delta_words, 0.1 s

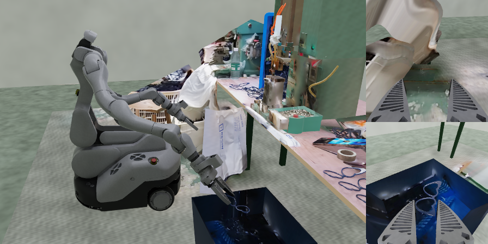R 214 858 1328, 65 71 -26, -37 -1 -93, 58. L 85 857 2267, 74 66 16, 19 2 -98, 119. Base. Camera 1246, 0 34 94, 100 0 0

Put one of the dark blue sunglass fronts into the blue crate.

R right 3 down 8 near 1 tipaway 0 close 4 L right 0 close 1 B500500500
